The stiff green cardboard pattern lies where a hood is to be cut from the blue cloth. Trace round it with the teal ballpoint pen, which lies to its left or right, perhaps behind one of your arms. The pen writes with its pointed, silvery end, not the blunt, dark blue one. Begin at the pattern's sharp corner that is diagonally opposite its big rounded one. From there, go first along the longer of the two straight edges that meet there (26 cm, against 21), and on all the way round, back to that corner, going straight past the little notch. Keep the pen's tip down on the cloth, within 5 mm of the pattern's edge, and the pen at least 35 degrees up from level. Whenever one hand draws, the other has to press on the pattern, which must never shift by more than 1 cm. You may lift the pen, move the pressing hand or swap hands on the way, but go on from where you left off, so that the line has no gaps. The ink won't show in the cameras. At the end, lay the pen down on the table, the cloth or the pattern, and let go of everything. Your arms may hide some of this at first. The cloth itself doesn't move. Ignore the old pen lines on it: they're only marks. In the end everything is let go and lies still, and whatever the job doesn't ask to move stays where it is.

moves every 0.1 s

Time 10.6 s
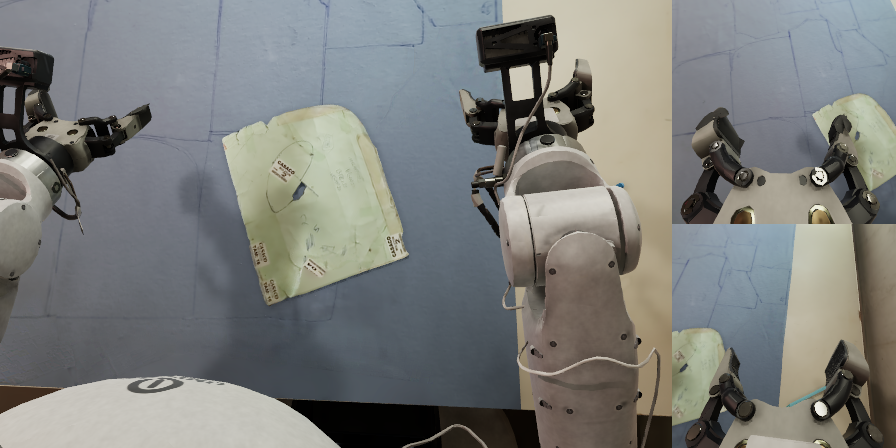C573 R510673333493555583599498510121e522670210 L384672336512559580599500485120e344656216

R496501502500500501500e500500503
R485504508498498503500e499501510
R469509516496496506500e498502522
R453511522494495509500e497501533
R439513525492493510500e497499542
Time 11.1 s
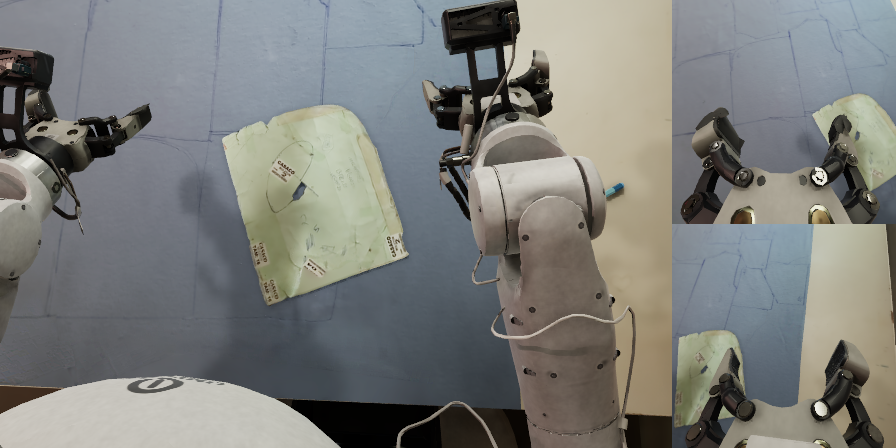C573 R496677339483559579599508515121e521669219 L384672336512559580599500485120e344656216

R428513526491491508500e496496549
R423513524489490506500e495491555
R423514520487490503500e495485560
R431514516486491498500e496479562
R442515512486493493500e496472561
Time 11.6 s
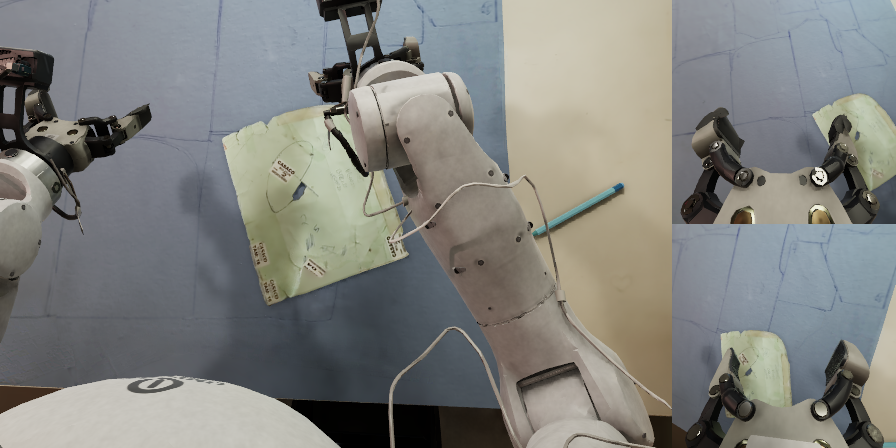C573 R460685346470575559595519525121e518663246 L384672336512559580599500485120e344656216

R458515511487496489500e495467559
R478515512489499485500e496463554
R497512514490502483500e497460548
R514507517492506482500e497458542
R526501520495509482500e498459535
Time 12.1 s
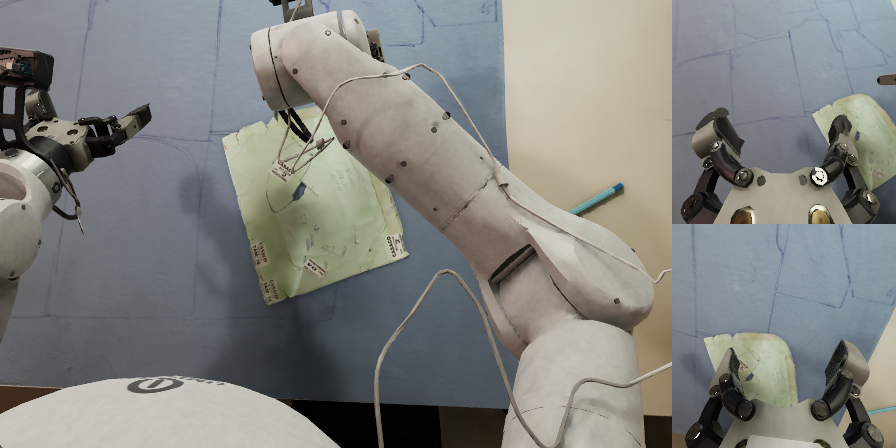C573 R455692352493589544598498519121e516645269 L384672336512559580599500485120e344656216

R532496521498509484500e498463528
R532492519499509487500e499468521
R528491515500508490500e499476515
R518493510501505493500e499485509
R507497504500502497500e499493504
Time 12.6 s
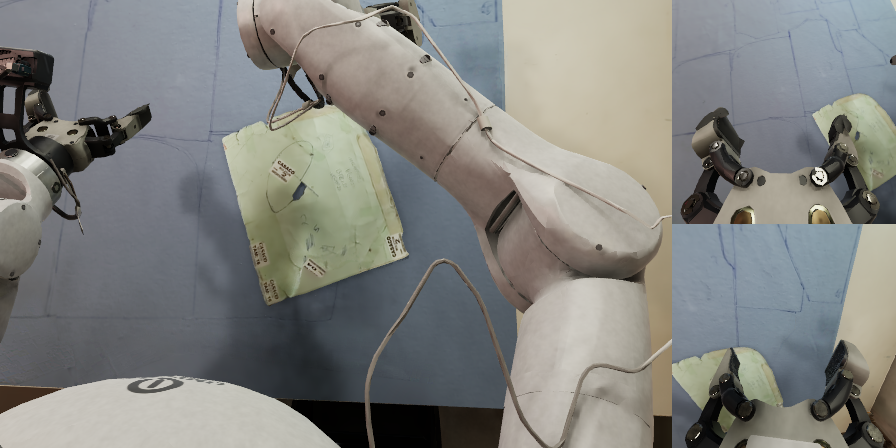C573 R467690359514589543598481507121e515633278 L384672336512559580599500485120e344656216

hold
hold
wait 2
R500499502501499499500e500499500
R501496506503496497500e501497501
R501491513507492494500e502494502
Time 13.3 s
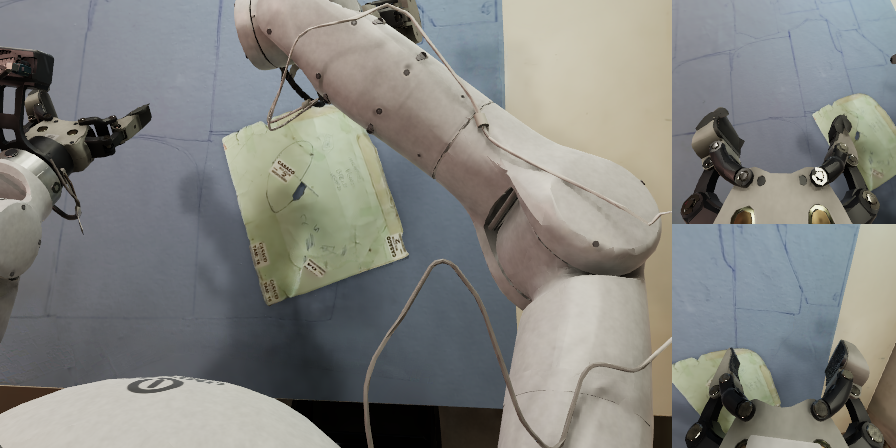C573 R467689360515588544597479509121e515632278 L384672336512559580599500485120e344656216

R500485518510489491500e504491504
R500481522512485488500e505487505
R497478525514481486500e506484506
R495476526516478483500e508482506
R491475525516475481500e508479506
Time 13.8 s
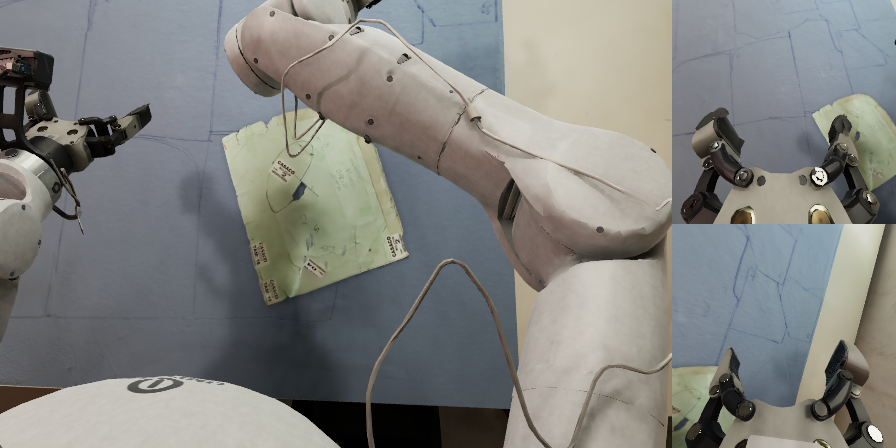C573 R464679372514570570582452531121e517625281 L384672336512559580599500485120e344656216

R488478522515473480500e509477506
R486482517514471479500e510475505
R486490510511469478500e511473504
R488499503508468478500e512471503
R495509497505468477500e513470502
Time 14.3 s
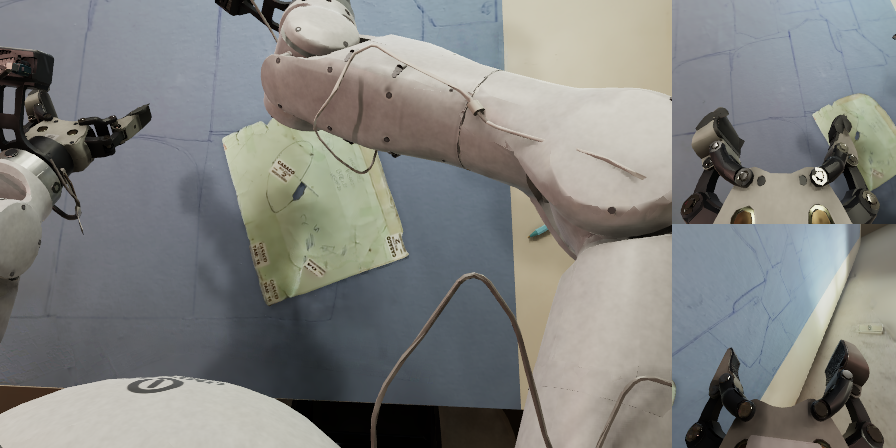C573 R457674378495552585541424550121e521613283 L384672336512559580599500485120e344656216

R504520489501469477500e513469500
R515530481496471477500e513469499
R528537474492473477500e513469497
R542542468488476478500e513469495
R556543461485480480500e513469494
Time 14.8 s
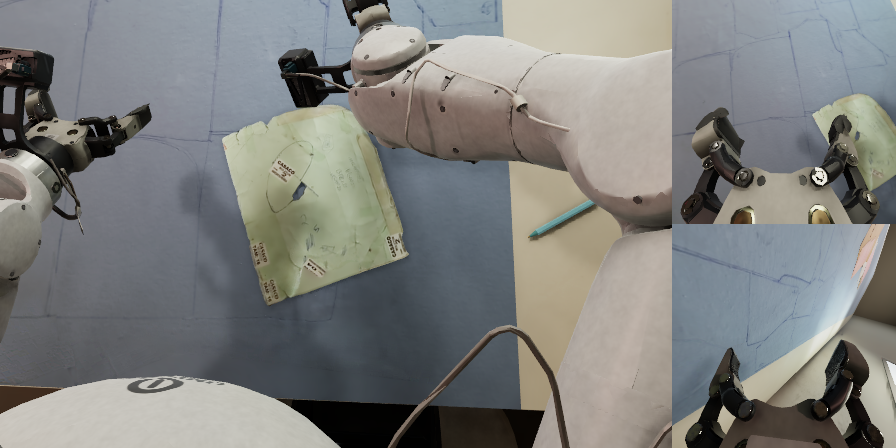C573 R468692365475568569476427564121e528597282 L384672336512559580599500485120e344656216

R567541456482484482500e514470492
R576536450480488483500e513471491
R581529446479492485500e513473490
R582522443478495487500e512474489
R579515442478499489500e511477488
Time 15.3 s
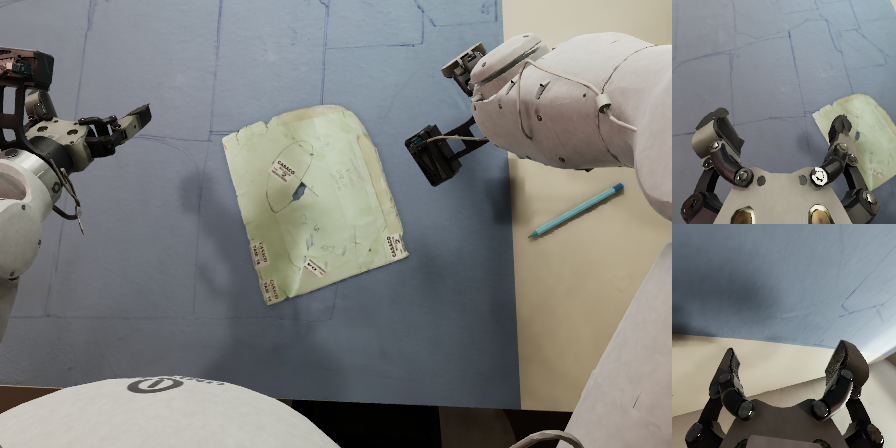C573 R506708339487593534448464577121e534584278 L384672336512559580599500485120e344656216

R573508442480502491500e510479488
R564502444482503494500e509481489
R556499447483504496500e508484489
R546496454486505496500e507487491
R535495462489505497500e506489492
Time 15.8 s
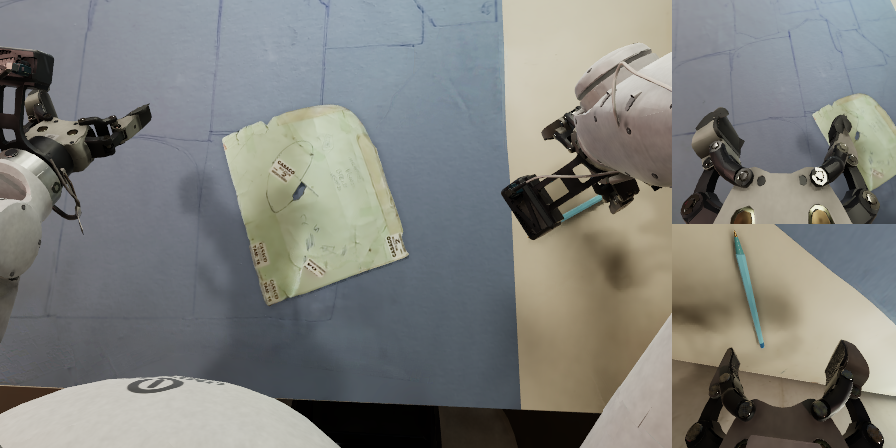C573 R535709314499600506450494587121e538576274 L384672336512559580599500485120e344656216

R523496471491504499500e504493494
R514498483495502500500e503496496
R505499493e501498498
R500500497
R498500498
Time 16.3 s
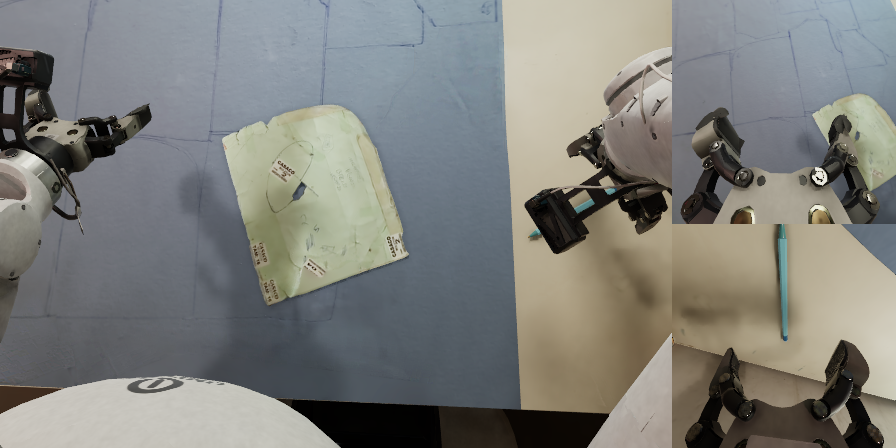C573 R540708308500600500453500588121e539574272 L384672336512559580599500485120e344656216

R499500498
hold
R499501499
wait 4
R499502500500500500460
R499503500500500500460
R499504501500500500460
R499504502500500500460
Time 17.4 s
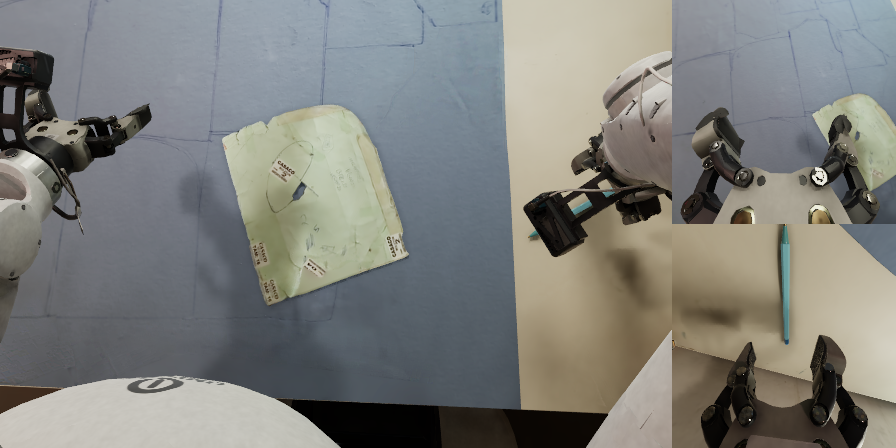C573 R540709308499600500453500588073e539575273 L384672336512559580599500485120e344656216

R499505502500500500460
R499505502501500500461
R498504502501500500477
R498504502500500499489
R499505502
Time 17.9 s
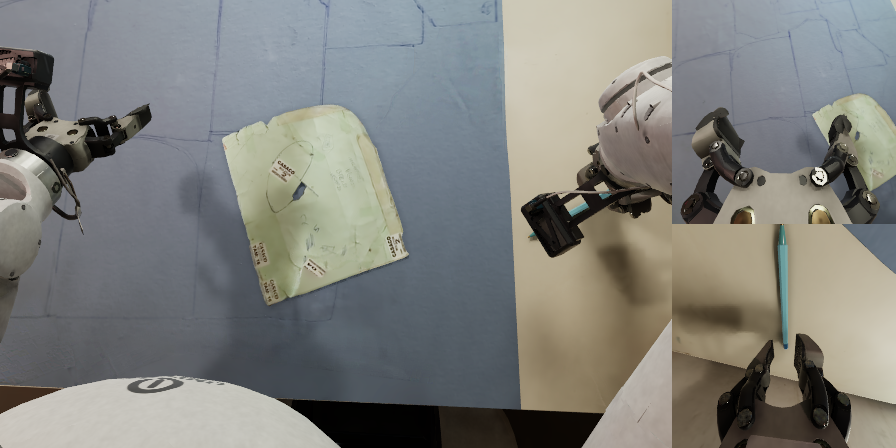C573 R539712308499600500453500588028e539577273 L384672336512559580599500485120e344656216

R499506502
R500504501
R499503501
R500503502
R500503502
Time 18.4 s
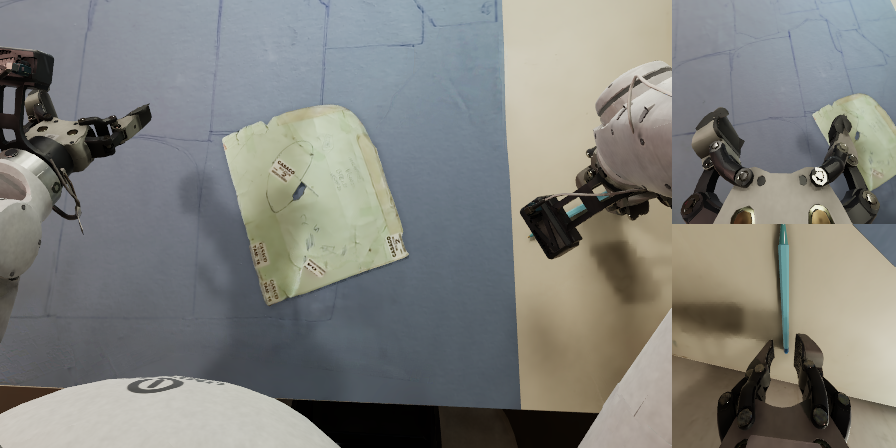C573 R539714308500600500453500588027e539578274 L384672336512559580599500485120e344656216

R499502502
R499501502
R499501502
R499501502
R499502502
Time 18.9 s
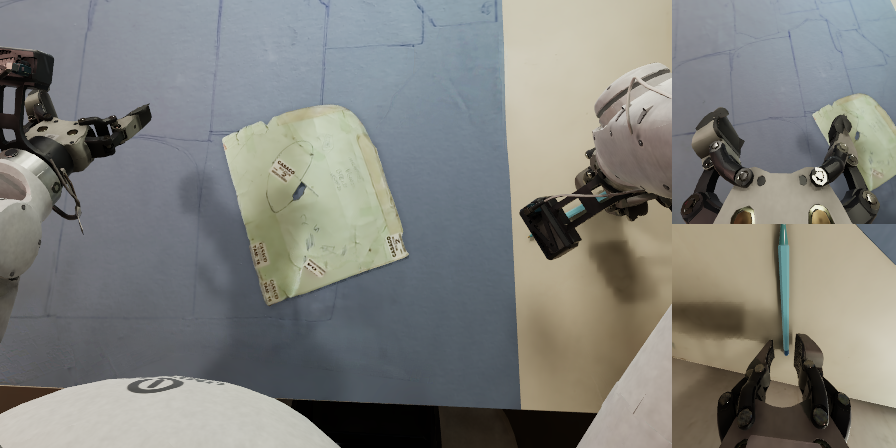C573 R539715308500600499453500588027e538579275 L384672336512559580599500485120e344656216

R500502502
R500501502
R500501502
R499501502
R499502502
R500500500
hold
R500498500
R500497499
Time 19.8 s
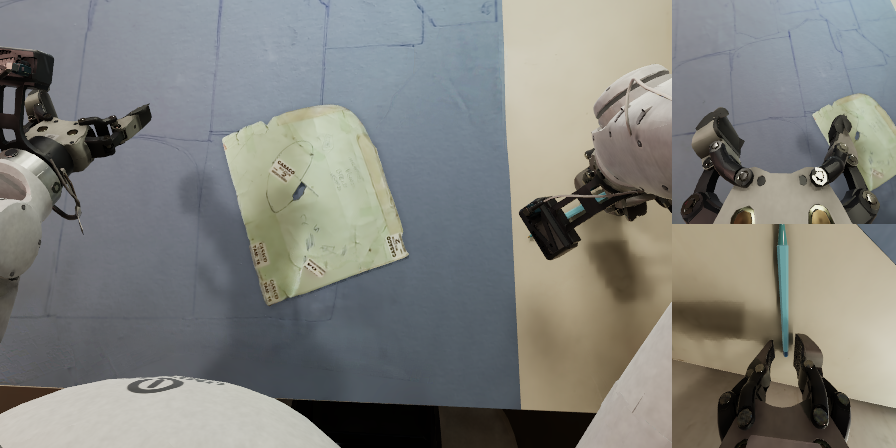C573 R539715308500600500453500588026e538580275 L384672336512559580599500485120e344656216

R501498499
R501500500500500500474
R501501500500500500474
R501500500500500500485
R501500500500500500495
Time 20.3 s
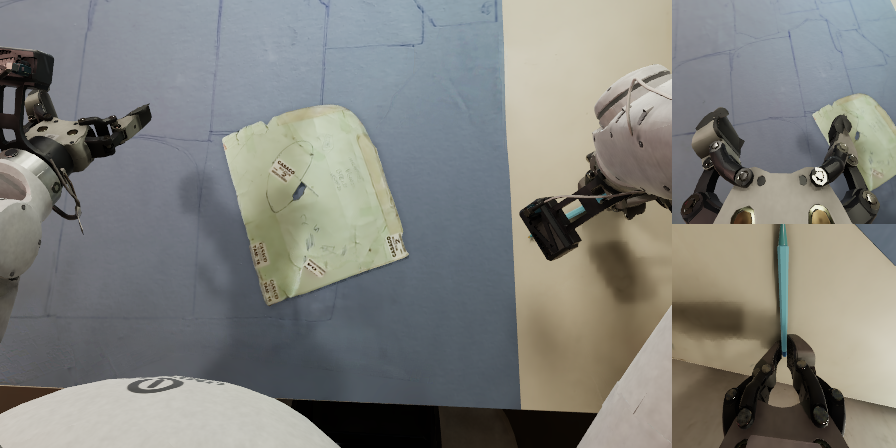C573 R539715308499600500453500588006e539578274 L384672336512559580599500485120e344656216

R501500500500500500495
R500500500500500500495
R500485500
R500470500
R500462501
R500476501500476500495
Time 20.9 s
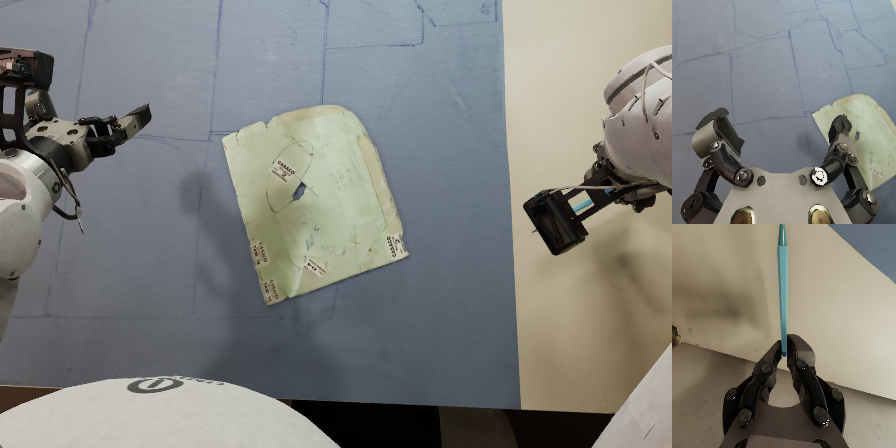C573 R540706308499600500453500588006e539572271 L384672336512559580599500485120e344656216

R499491501500452500495
R499499498499445499495
R500500497499445499495
R487493496499463502495
R475486496498481505495
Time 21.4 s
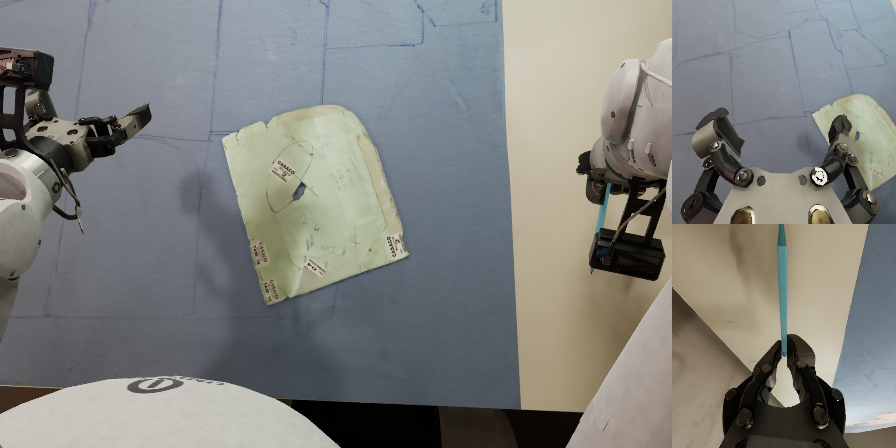C573 R536702308497600499402498520006e532568273 L384672336512559580599500485120e344656216

R478487500499491505495
R475488502500492505495 L507501493499502496460
R468488500500489507495 L515503487498504492460
R465487501500488508495 L516504485498504491460
R466487501500488507495 L518504483497504490460
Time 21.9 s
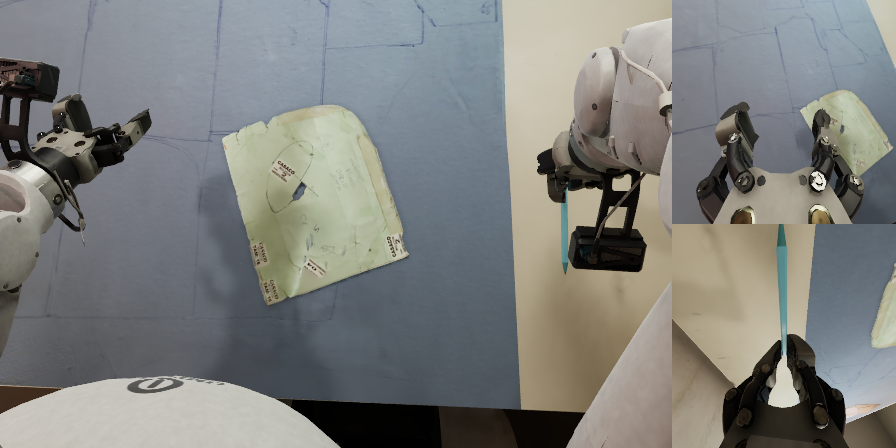C573 R523696308487599497401487503006e530563271 L390673331522559578597489480072e345656212

R464487501501488507495 L521504480496505488461
R465488501501488507495 L521504480496505488475
R465488500501488507495 L520505481496505489490
R463488500501488508495 L522505480495506488500
R464489500501489508495 L521505481495505489500
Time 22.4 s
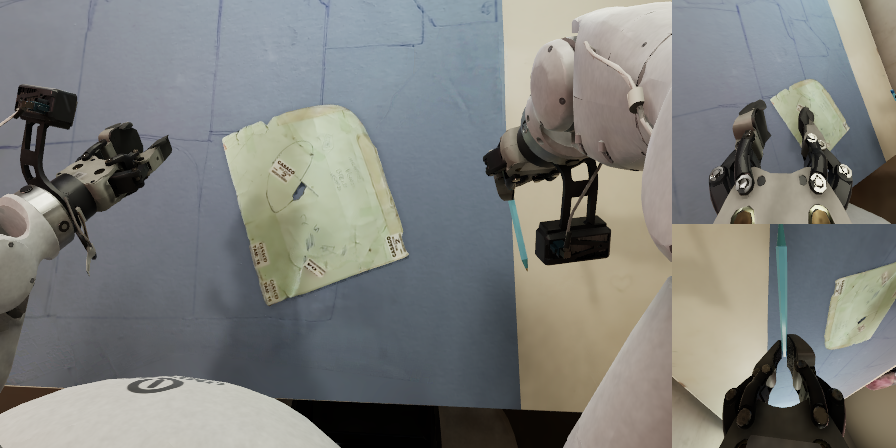C573 R506690308475597494405474483006e527560270 L402676321542558570590467472041e348657205

R465489500502488507495 L520505481495505489500
R463489500503488508495 L523505480495506489500
R464490500502489508495 L521505482495505490500
R465491500502489507495 L521506482494505489500
R463490500503488508495 L523506481494506489500
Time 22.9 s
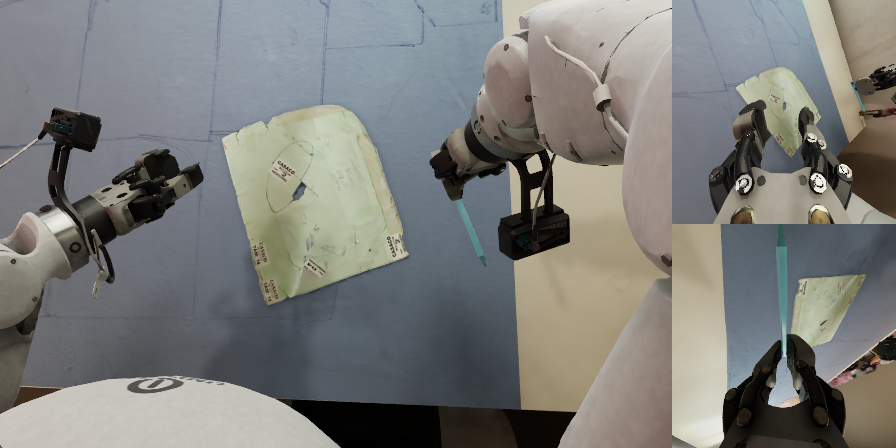C573 R491686307465593491413464466006e526560270 L412677313558553561580449468041e351657200

R465491501504489508495 L522507482494506490500
R465492501504489508495 L523507482493506490500
R463492500504489508495 L524507482492506490500
R464492501504490508495 L523506483493506490500
R464493501504489508495 L524506484493507490500
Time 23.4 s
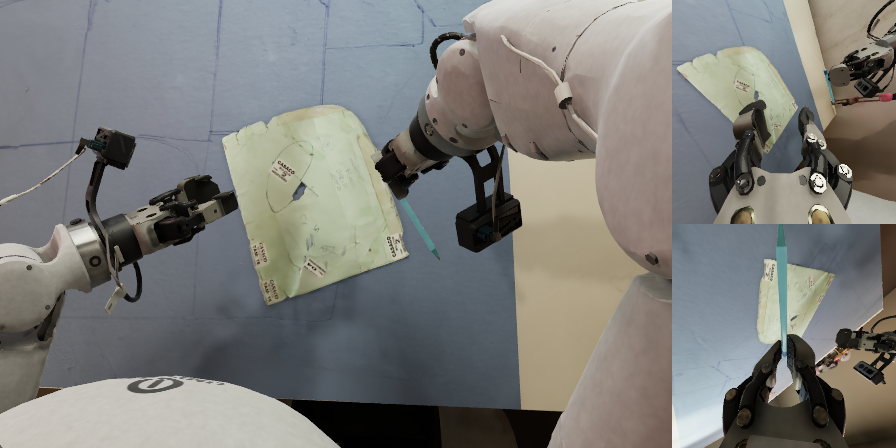C573 R472681307452587489429454446006e523561272 L426680304575546547564431467041e355658199

R462494501505489508495 L525507484492507490500
R463495501505490508495 L524507485493506491500
R464496500505490508495 L525507487493506491500
R466497500505491508495 L525506488493507492500
R469498499504492507495 L523505491494506493500
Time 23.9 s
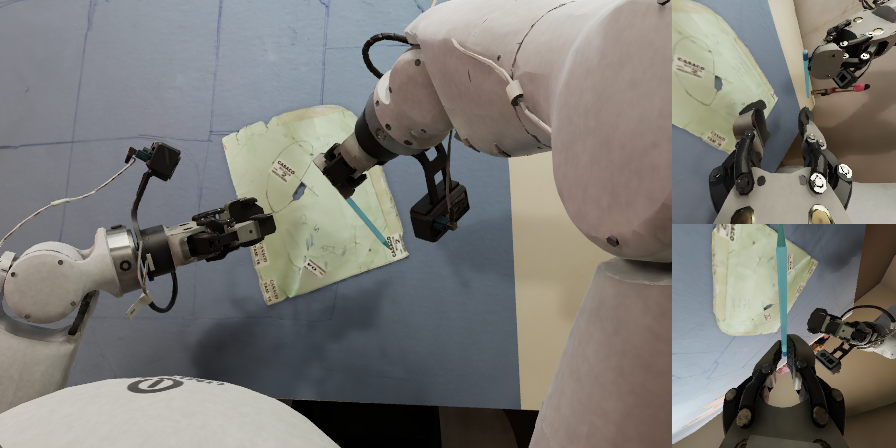C573 R455679307442581487446451431006e520564275 L438683297586538533548418470041e358661201

R477499500503494505495 L517504494496504495500
R480500500503495504495 L514504496496504496500
R483501500503496504495 L512503498496503496500
R485502499502496503495 L510502500497503497500
R488502499501497503495 L508502499498502498500
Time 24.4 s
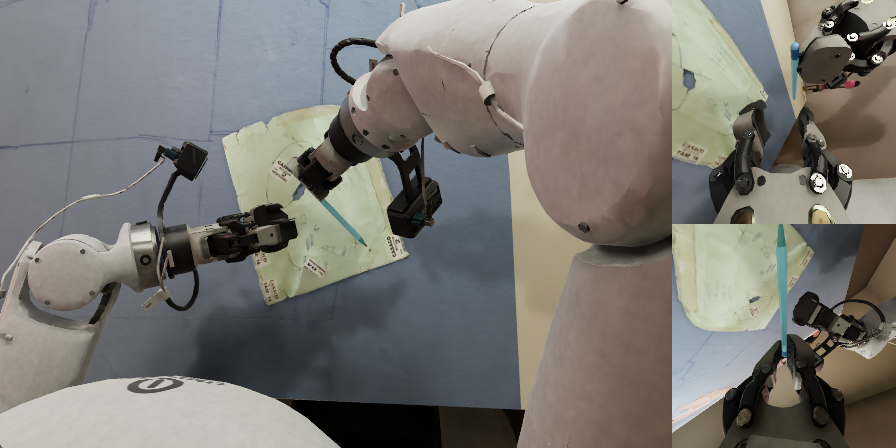C573 R447679307438578486455451426006e518567277 L444685295590534525541413473041e361662205

R489500500501498503495 L507501500499502498500
R490500500502498502495 L507501499498502498500
R490500500502497502495 L507501499498502498500
R490501499501497502495 L507502499498501498500
R491501499 L505502500
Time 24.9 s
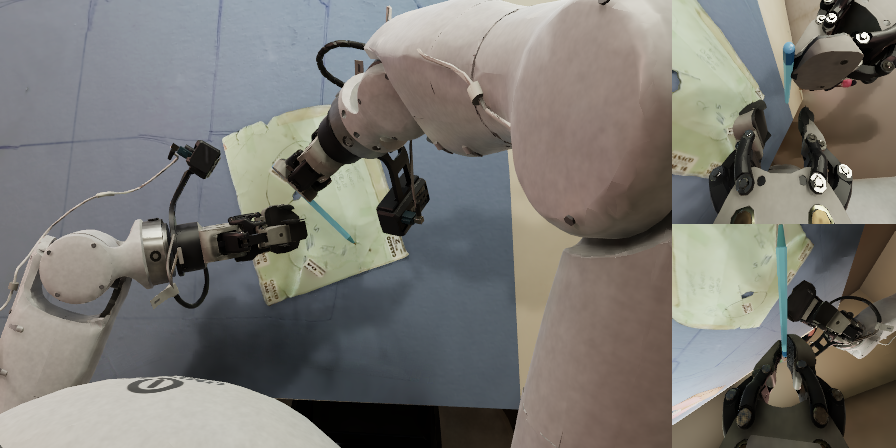C573 R444680307436576486459451423006e517569279 L447686295592532522538411474041e363663207

R494500499 L503500500
R497499500
R498499501
R498499500
R498500500
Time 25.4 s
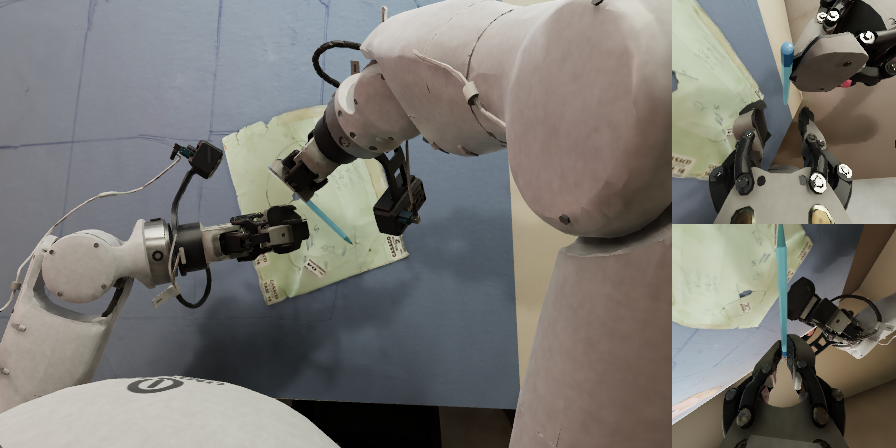C573 R442680307436576485460451423006e516569279 L448686295592532522537411474041e363663207

hold
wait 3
L507501501500501499500
L513502501
L514503501
L510503500
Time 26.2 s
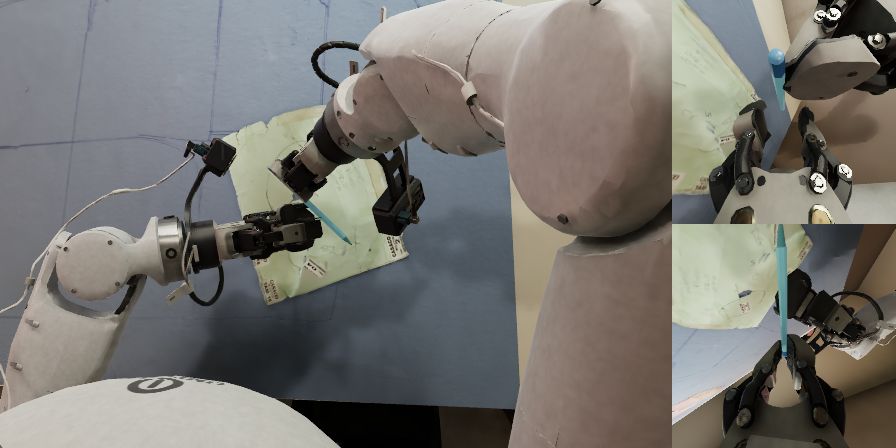C573 R442680307436575485460451423006e516570279 L452686296593531521536410473041e365664208

L508503501499500500484
L507503501499500500484
L507503502500500500489
L506504502
L506504501
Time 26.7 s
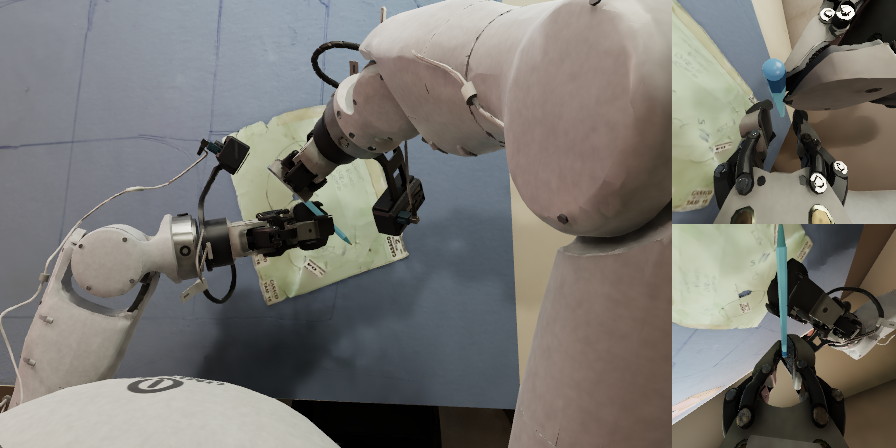C573 R442680307436575485460451423006e516570279 L456687296593531521536410474025e367665210

L505503501
L502502500499500500475
L500501500500500500475
L500501500500500500486
L500500500500500500494
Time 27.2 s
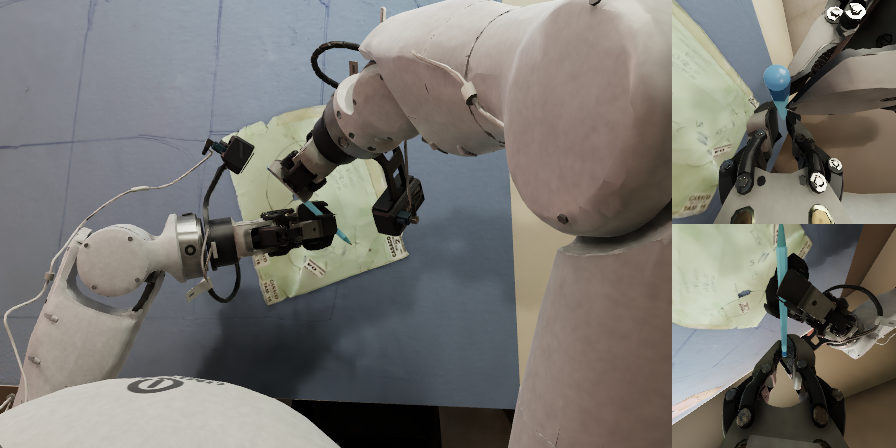C573 R442680307436575485460451423006e516570279 L457688297593531521536410474007e368665210

L500500500500500500494
L500500500500500500494
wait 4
R500500500501500500531
R500500500501500500531
R500500499500500500524
R500500498500500500507
hold
